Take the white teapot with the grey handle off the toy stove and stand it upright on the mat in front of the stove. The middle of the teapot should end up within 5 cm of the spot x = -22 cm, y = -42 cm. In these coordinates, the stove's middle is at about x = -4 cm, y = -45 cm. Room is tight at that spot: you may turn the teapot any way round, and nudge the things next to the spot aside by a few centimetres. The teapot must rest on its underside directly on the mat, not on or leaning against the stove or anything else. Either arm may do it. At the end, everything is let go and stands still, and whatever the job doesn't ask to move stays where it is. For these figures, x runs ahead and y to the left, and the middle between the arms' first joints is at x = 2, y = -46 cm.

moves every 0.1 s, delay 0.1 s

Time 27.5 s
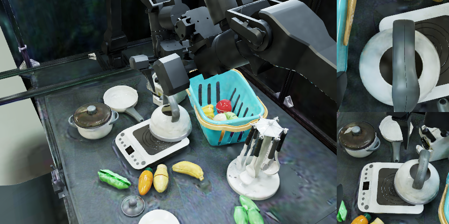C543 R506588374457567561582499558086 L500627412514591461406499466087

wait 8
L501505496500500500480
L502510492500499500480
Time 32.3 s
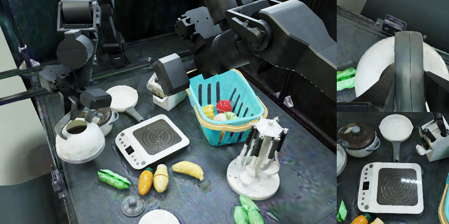C543 R506588374458567561582499558086 L440625380472591469423498564018

hold
L499505500
L499512500
L500516500
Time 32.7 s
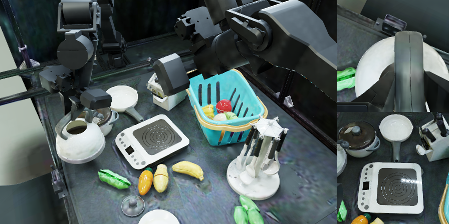C543 R506588374458567561582499558086 L440626380472591469423498564018

L500516500
L500511500
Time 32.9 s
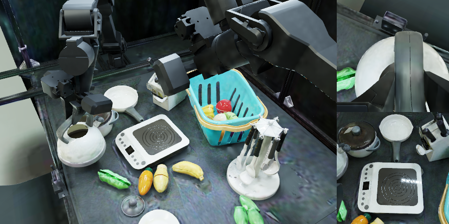C543 R506588374458567561582499558086 L440630380472591469423498564018

L500510500
L500510501
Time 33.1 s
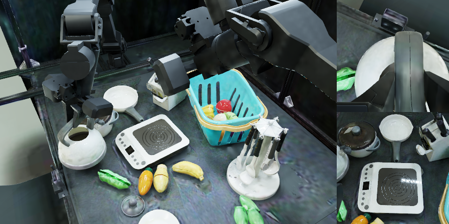C543 R506588374458567561582499558086 L440632380472591469423498564018

L500511501
L500510500
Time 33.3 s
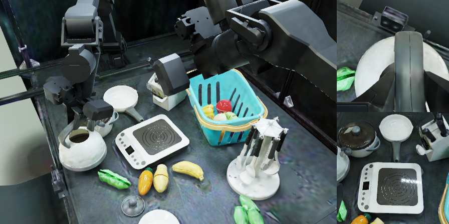C543 R506588374458567561582499558086 L440634380472591469423498564018

L500509500
L500508500
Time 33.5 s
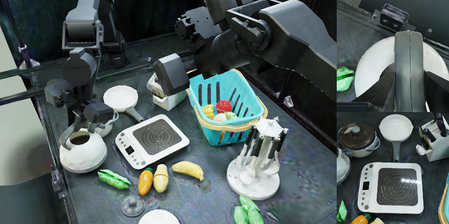C543 R506588374458567561582499558086 L440636380472591469423498564018

L500507500
L500505500
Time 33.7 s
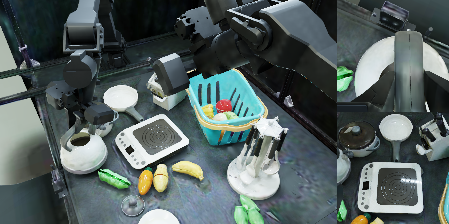C543 R506588374458567561582499558086 L440637380472591469423498564018

L500505500
L500504500
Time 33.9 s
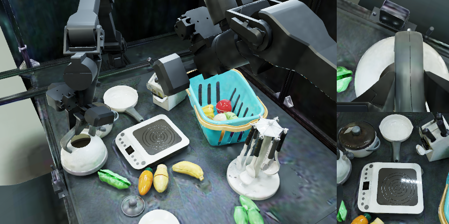C543 R506588374458567561582499558086 L440638380472591469423498564018

L500505500
L500505500
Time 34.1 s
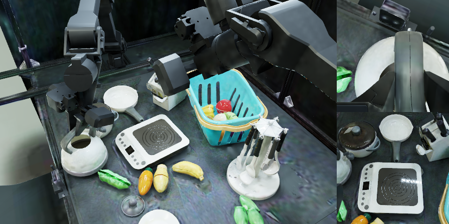C543 R506588374458567561582499558086 L440639380472591469423498564018

L500504500
L500504500
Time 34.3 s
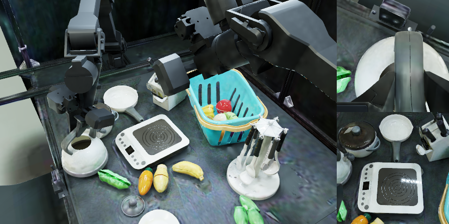C543 R506588374458567561582499558086 L440640380472591469423498564018

L500505501
L500505501
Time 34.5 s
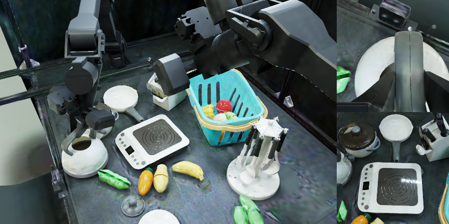C543 R506588374458567561582499558086 L440641380472591469423498564018

L500504500
L500504500
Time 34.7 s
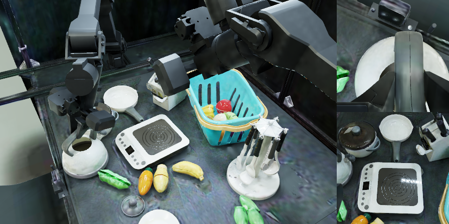C543 R506588374458567561582499558086 L440642380472591469423498564018

L500504500
L500505500
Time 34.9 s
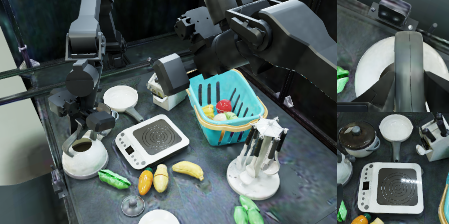C543 R506588374458567561582499558086 L440643380472591469423498564018

L500503500
hold
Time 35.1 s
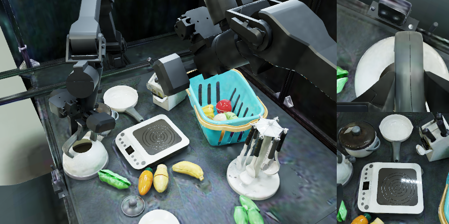C543 R506588374458567561582499558086 L440643380472591469423498564018

L500502501
hold
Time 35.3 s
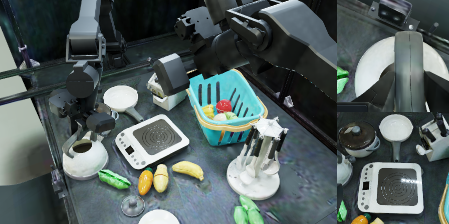C543 R506588374458567561582499558086 L440643380472591468423499564018

hold
L500501500500500501530
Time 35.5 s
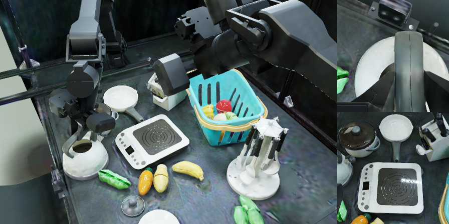C543 R506588374458567561582499558086 L440643380472591468423499564018

L500501500500500501530
L500501500500500500527
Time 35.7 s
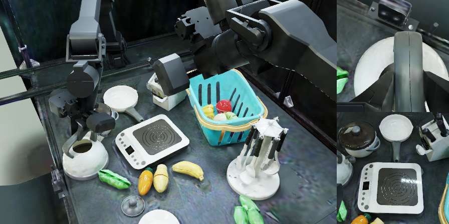C543 R506588374458567561582499558086 L439644380471590468423498564030

L500499500500500499506
hold
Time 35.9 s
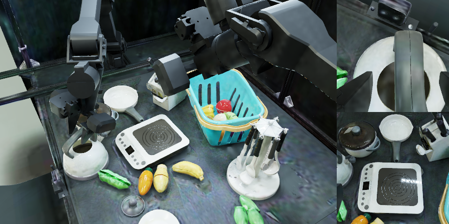C543 R506588374458567561582499558086 L440644380472591469423498564049

hold
hold
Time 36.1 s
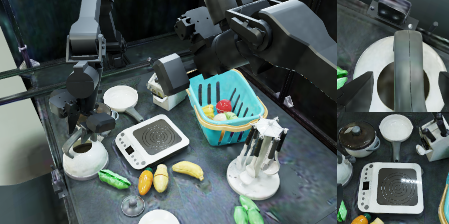C543 R506588374458567561582499558086 L440644380472591469423498564048

L502493502
L504486504
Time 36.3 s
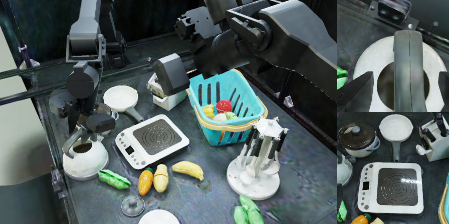C543 R506588374458567561582499558086 L440644380472591469423498564048

L507475508500500500510
L508469510500500500510
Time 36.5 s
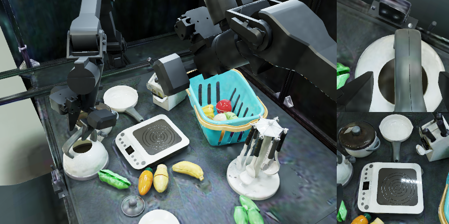C543 R506588374458567561582499558086 L441640381472591469423498564050

L508469510500500500510
L507474509
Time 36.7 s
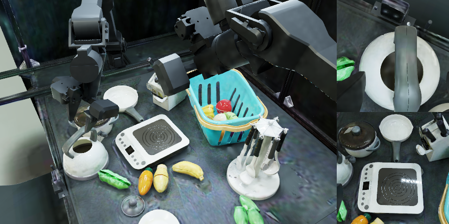C543 R506588374458567561582499558086 L442634383472591469423498563059

L505481507500501500505
L503487504
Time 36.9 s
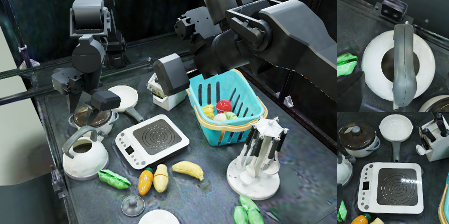C543 R506588374458567561582499558086 L444629385472591469423498564061

L502493502
hold
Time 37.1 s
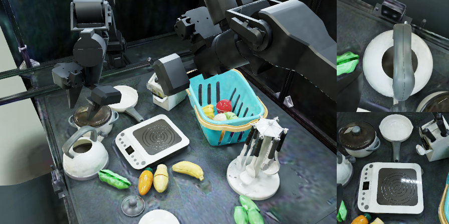C543 R506588374458567561582499558086 L444627385471591469423498564063

hold
hold
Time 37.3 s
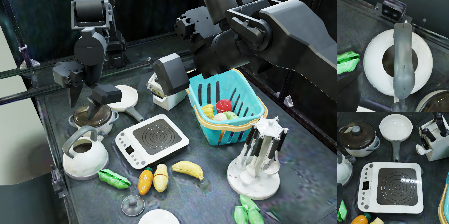C543 R506588374458567561582499558086 L445626385471591469423498564063

hold
hold
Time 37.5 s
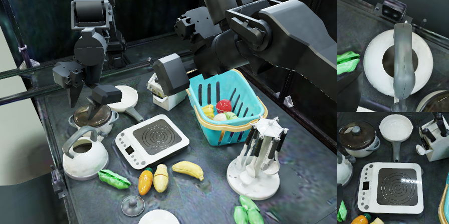C543 R506588374458567561582499558086 L445626385471591469423498564063

hold
hold
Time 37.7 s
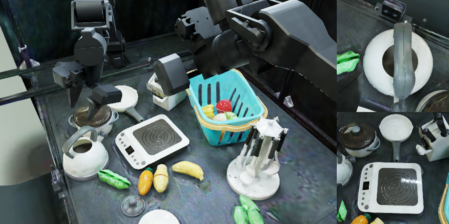C543 R506588374458567561582499558086 L445627385471591469423498564063

hold
hold
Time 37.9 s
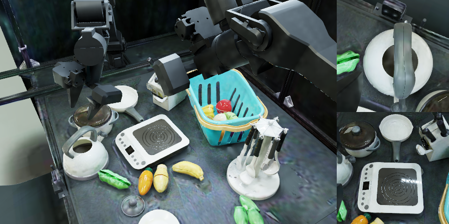C543 R506588374458567561582499558086 L445627385471591469423498564063

hold
hold
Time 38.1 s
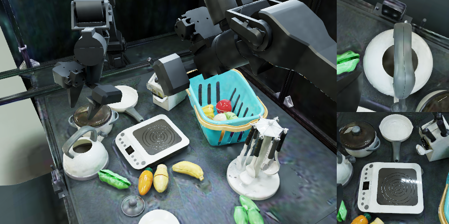C543 R506588374458567561582499558086 L445626385471591469423498564063

hold
hold
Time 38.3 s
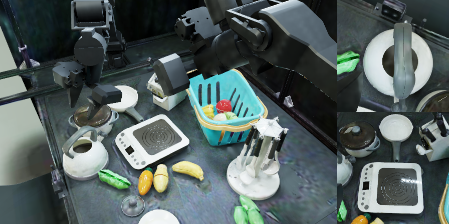C543 R506588374458567561582499558086 L444626385471591469423498564063

done
